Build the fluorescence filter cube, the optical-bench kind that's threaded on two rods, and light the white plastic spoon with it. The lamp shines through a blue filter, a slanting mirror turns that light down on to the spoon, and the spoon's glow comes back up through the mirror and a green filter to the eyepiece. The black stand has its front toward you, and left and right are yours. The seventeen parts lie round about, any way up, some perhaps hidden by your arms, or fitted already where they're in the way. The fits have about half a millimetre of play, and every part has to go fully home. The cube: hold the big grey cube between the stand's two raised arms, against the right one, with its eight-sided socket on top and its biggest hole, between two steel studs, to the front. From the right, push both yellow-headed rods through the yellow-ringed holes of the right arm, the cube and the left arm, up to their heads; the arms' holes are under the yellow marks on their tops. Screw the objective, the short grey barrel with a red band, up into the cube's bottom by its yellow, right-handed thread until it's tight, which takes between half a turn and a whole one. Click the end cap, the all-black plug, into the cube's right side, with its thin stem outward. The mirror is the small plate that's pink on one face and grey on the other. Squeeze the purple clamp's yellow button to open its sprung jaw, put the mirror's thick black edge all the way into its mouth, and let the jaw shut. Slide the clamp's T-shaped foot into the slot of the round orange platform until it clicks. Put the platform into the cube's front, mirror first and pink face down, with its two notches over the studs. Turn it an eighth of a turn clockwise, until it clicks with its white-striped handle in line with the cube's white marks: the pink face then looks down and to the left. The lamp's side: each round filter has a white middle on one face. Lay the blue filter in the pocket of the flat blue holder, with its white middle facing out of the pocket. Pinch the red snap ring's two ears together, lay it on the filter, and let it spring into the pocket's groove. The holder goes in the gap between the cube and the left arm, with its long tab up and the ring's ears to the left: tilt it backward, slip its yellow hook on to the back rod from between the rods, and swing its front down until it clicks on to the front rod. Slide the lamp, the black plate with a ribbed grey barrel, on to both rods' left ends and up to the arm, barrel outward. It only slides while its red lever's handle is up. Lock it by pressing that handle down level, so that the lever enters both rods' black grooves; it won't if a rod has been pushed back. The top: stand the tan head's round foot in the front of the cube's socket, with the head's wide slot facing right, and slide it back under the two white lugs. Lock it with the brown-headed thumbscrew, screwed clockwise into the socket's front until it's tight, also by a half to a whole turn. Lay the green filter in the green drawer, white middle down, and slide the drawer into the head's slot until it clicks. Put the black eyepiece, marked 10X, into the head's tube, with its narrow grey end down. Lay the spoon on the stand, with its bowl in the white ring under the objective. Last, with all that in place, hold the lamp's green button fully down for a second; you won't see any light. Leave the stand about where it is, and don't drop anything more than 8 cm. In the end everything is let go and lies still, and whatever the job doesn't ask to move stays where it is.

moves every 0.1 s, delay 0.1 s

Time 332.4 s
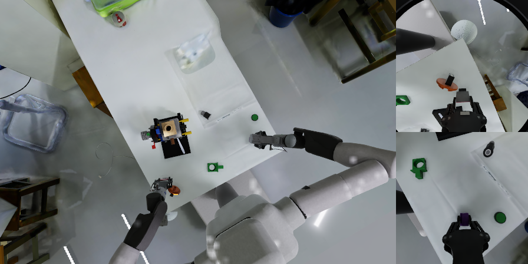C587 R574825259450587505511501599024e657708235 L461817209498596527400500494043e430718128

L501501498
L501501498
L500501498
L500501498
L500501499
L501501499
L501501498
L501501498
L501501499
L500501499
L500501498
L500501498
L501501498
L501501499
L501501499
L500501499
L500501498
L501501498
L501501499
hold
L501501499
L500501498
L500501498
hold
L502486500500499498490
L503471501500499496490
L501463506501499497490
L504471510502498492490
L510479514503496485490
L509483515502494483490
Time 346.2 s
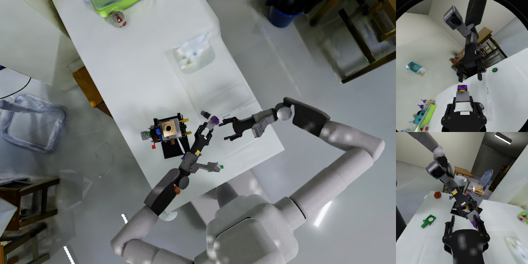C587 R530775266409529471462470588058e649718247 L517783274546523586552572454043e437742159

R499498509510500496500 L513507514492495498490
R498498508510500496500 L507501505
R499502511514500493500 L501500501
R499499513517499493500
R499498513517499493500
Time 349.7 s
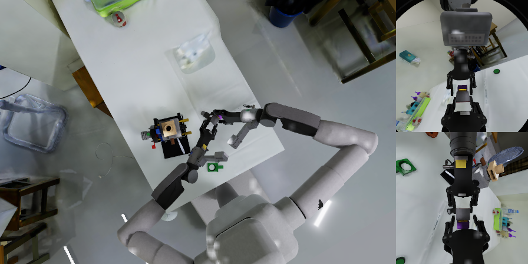C587 R524785283428569507442435549058e645719252 L521786279541530586556566450043e440746165

R499504499499500500460
R501502499499500500460
R501502499499500500460
R500501499500500500460
R500501499500500500460
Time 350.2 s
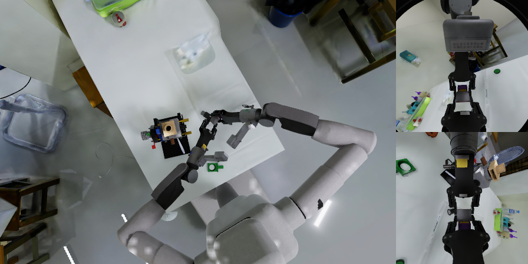C587 R523786283428569506442435550043e644720252 L521786279540530586557566451043e440746165

R500501500500500500460
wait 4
L501500500500500500516
L501500500500500500516
L501500500500500500513
L498501500
L498501501
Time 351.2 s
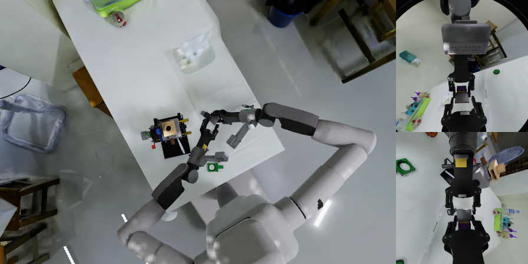C587 R523787283428569506442435550043e644720252 L522786279541530586557566450057e440746165

L498500501
L498500501
L498500501
L498500501
L491496488
L485493475
L482491468500499499500
L488493478
L487501479499499497500
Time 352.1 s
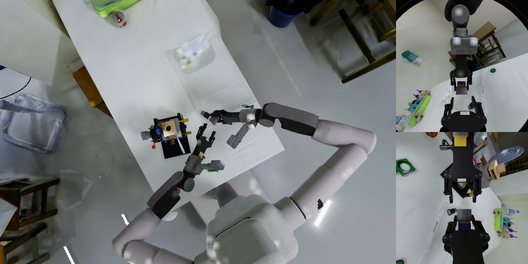C587 R523787283428569506442435550043e644720252 L517783270541530586557565450057e436743156

L484506473497498495500
L480510468496497495500
L487506478497498496500e498499472
L486507478497498496500e499498472
L483506474498497494500
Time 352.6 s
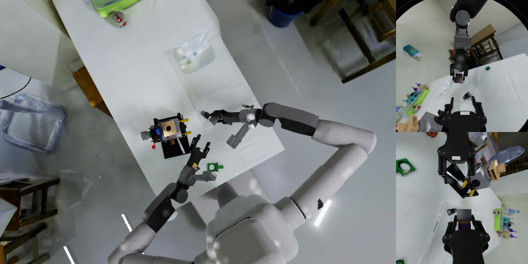C587 R523787283428569506442435550043e644720252 L510785258541530586563558449057e434740142

L480509469497496494500
L486508478497498496500
L486507478497498496474
L483507473497498495474
L480511468496497494484
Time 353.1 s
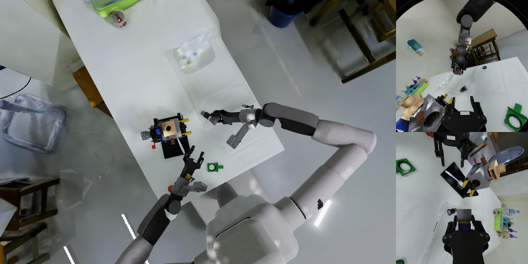C587 R523787283428569506442435550043e644720252 L503788245541530586570550449042e433736129

L486509478496497496500
L486508478496498496500
L485507473497498495500
L479511468496497495500
L486508477497498496500
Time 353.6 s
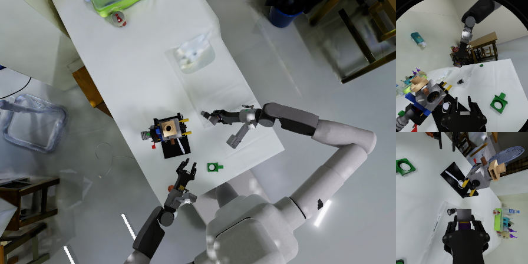C587 R523787283428569506442435550043e644720252 L496792232541531586576540449032e435728117

L484509478497497496500
L483509473497497494500
L479512468495497494500
L485509477496498497500
L485508477497498497500
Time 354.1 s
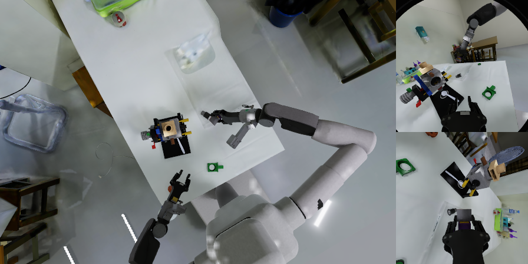C587 R523787283428569506442435550043e644720252 L488795219541531586582530450032e437721109

L484508472497498495500
L478512468495496494500
L485509478497497496500
L486508477497498497500
L483508472497498495500
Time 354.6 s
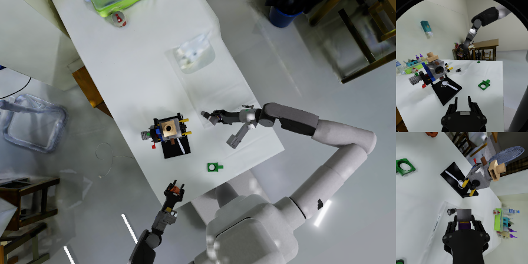C587 R523787283428569506442435550043e644720252 L481798207541531586586520452032e440715104

L478511467496497494500
L485509477496498497500
L487514479497498497500
L486517477497498495500
L484523473496498495500
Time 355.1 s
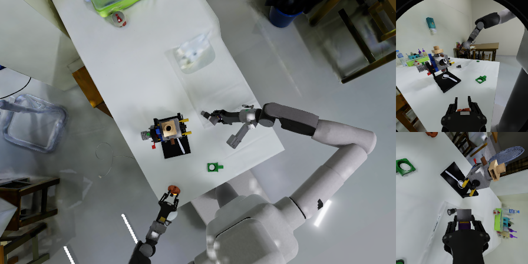C587 R523787283428569506442435550043e644720252 L474803195541532586588510454032e441712101

L489515481497498497500
L492516486498499498500
L494516489499499498500
L494518490
L495514492498499499500
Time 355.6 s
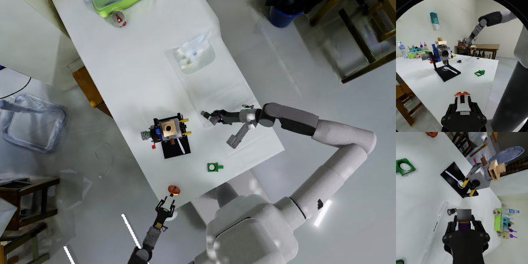C587 R523787283428569506442435550043e644720252 L469811186540532586590503456032e440716103

L496511494
L497509494
L497508495500500499500
L497507496
L498507496
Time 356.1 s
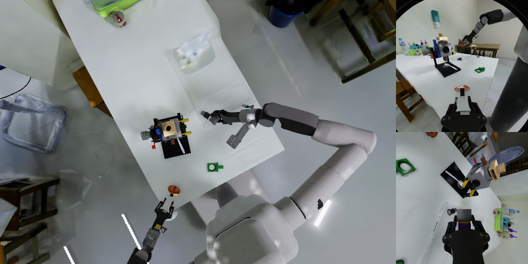C587 R523787283428569506442435550043e644720252 L468815184540533586590502457032e439719105

L498507496499500499500
L498505497
L499503498
hold
hold
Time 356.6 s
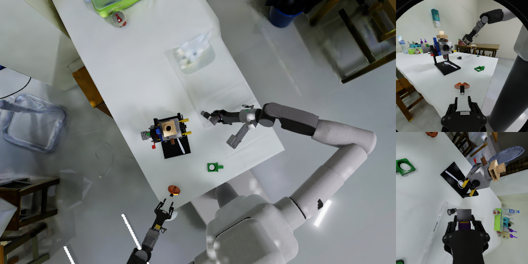C587 R523787283428569506442435550043e644720252 L467817182541533585590500457032e439721106

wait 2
L504504509
L507506517499499500500
L509505519
L507502517
L505502512
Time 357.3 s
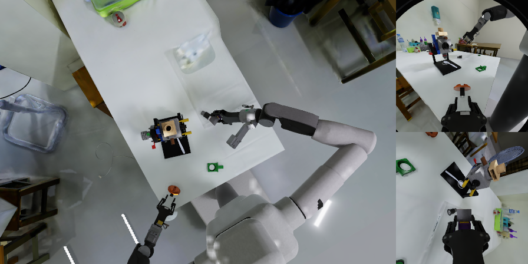C587 R523787283428569506442435550043e644720252 L470820187540534585591499458032e438723108

L503501510
L503502509
L502501509
L503501508
L502501508
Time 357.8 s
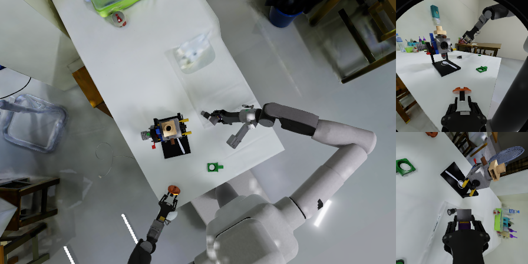C587 R523787283428569506442435550043e644720252 L472822191540534585591499458032e437726110

L503501508
L501500507
L500499505500500501468
L500499503500500501468
L499499502500500500480
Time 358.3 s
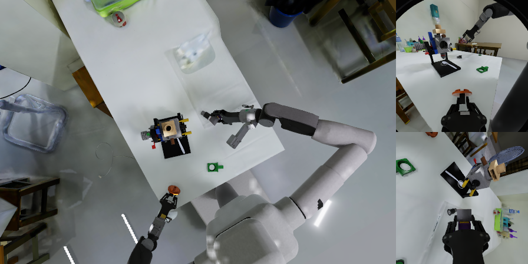C587 R523787283428569506442435550043e644720252 L473822193540534585591500458018e437727110

L499499501500500500485
L499499501500500500485
L498499501500500500485
L498499502
L498499502
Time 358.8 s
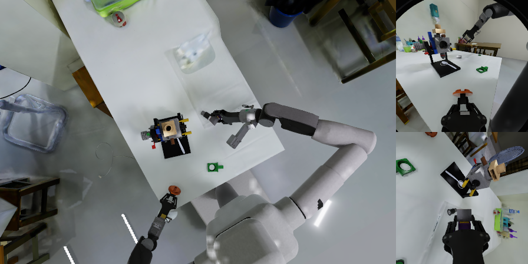C587 R523787283428569506442435550043e644720252 L473822194540534585590499457016e437726110

L499499501
hold
L499499501
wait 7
R496497491492502504490 L500489502501499500490
R492494482485504508490 L502478504
R491494481484505508490 L502473505502498500490
R491494480483505508490 L502472505503498500490
R490493478483504509490 L506479509504497500490
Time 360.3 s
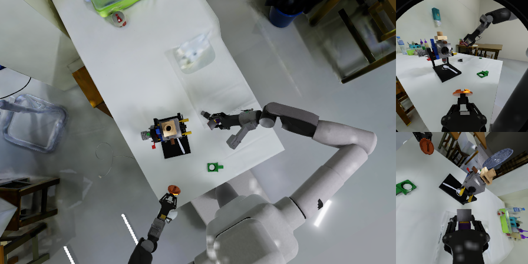C587 R520784276421561497452442566043e645720252 L473814195538533586591500459016e438722107

R491494478483504509490 L508484514506495499490
R491494478483504508490 L512487516506494498490
R491494479483504508490 L514488516506495498490
R490494478483504509490 L515489515506495498490
R490495477483504509490 L513489515506494498490
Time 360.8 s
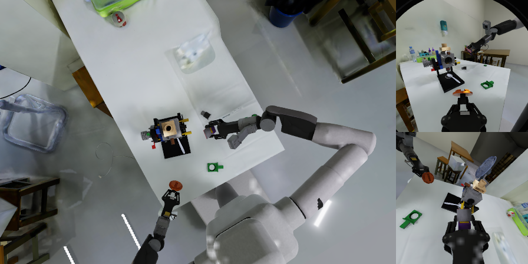C587 R515780266411545487467458585043e645721251 L477806203530523593595504469016e438723108

R490495476482504508490 L514489516506495498490
R490494477482504508490 L514489516506495499490
R490493477483504509490 L513489516507494499490
R490494476483504509490 L514489516507494498490
R490495476482504509490 L514489517506495498490
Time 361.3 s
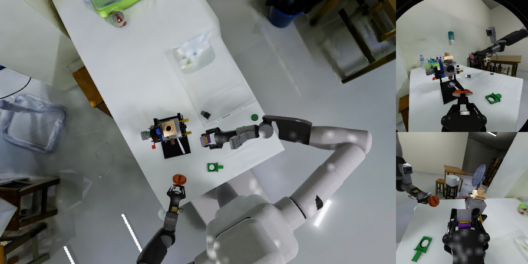C587 R509775255404525484480482596043e644724252 L482800211519511598598506480016e437731112

R490494476482504509490 L514489517506495498490
R490494476482504508490 L513488517507495498490e506523506
R490494475482504508490 L514489516507495498490e507524506
R490494475482504509490 L512490515506494498490
R490494475482503509490 L513490516506494498490
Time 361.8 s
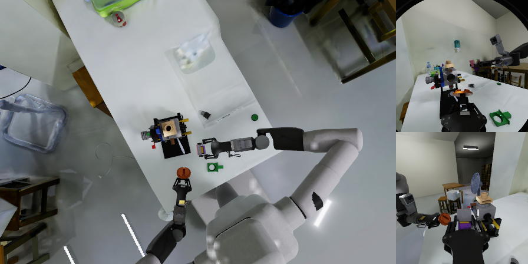C587 R504771245401504488489511599043e640730254 L487794220509499600599506491016e439741117

R489494476482503509490 L513489517506494498490
R489493476482504509490 L513489517507495498490
R494497484489502505490 L508494509504497499490
R495497485490501504490 L507496508503497499490
R494495487489503506490 L507494509503496500490
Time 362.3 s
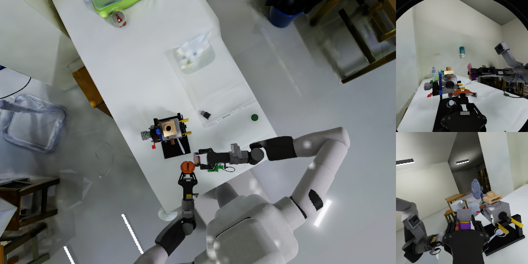C587 R500768236401488495491535593043e635740254 L492789227500489599600505501016e443751122

R493496484488502506490 L509493511504497499490
R496499489493501503490 L505497506502498499490
R496499493495501502490 L504498505502499500490e508509497
R496498493494501502490 L504498504502498500490e509510496
R496498493494501503490 L504498504502498499490
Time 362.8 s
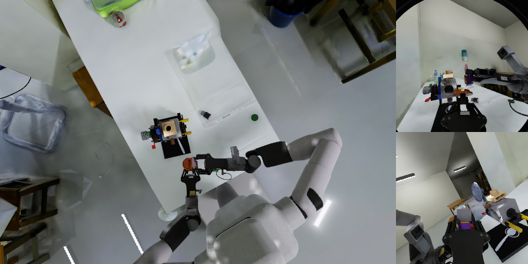C587 R498767231402481501491547588043e631747254 L494786231495484599600504505016e446756124

R497498493495501503490e497513494 L504498504502498499490
R497499493495502502490e497512494 L503498505
R497498494494502502490 L504498505501499499490
R497497494495501502490 L503498504501499499490e509508496
R498498496 L502500502e508506494
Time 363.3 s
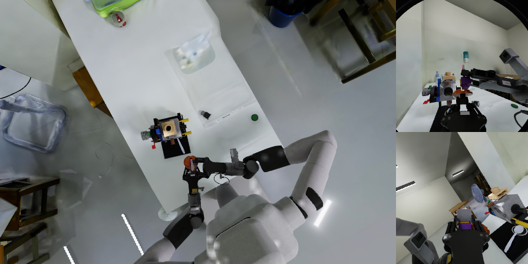C587 R497766228403477506492555583043e629751252 L496784233492481598600503508016e448760125

R499499498 L501502500
L501502500
hold
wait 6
R499501502500504499490
R499502504500509498490
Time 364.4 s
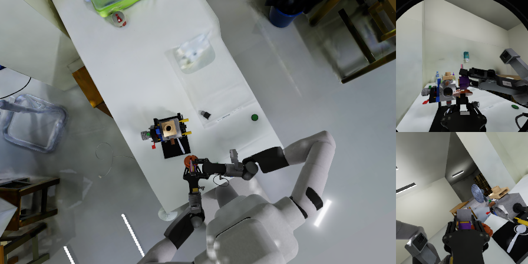C587 R496766228403477507493556583043e628753251 L496784233492481598600503509016e450761123

R498502504500510497490
R498502504499510497490
R498501503499506499490
R499501502
R500502504
